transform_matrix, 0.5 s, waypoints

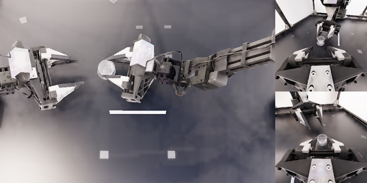R 114 77 34, 19 91 -36, 98 -20 1, 38. L 97 156 51, 27 -90 -35, -96 -29 1, 59. Camera -161 -4 798, 27 1 -96, 0 -100 -1
right matrix: 0.063 0.980 0.187 0.114 0.355 -0.198 0.914 0.077 0.933 0.009 -0.361 0.034; gripper: 0.038
left matrix: 0.111 -0.957 0.268 0.097 -0.334 -0.290 -0.897 0.156 0.936 0.010 -0.352 0.051; gripper: 0.059

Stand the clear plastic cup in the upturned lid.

right matrix: 0.074 0.980 0.186 0.115 0.349 -0.200 0.915 0.080 0.934 -0.003 -0.357 0.032; gripper: 0.001
left matrix: 0.103 -0.960 0.261 0.095 -0.331 -0.281 -0.901 0.157 0.938 0.007 -0.347 0.053; gripper: 0.060
